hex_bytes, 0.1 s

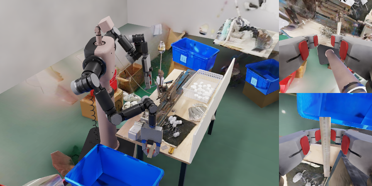R 82 1363 1212, -1 100 0, -95 -1 31, 24. L 82 1137 1768, 13 98 -17, -25 -13 -96, 52. Camera 1346, 0 56 83, 100 0 0

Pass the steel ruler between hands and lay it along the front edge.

800800800800800800C678008008008008008007C0
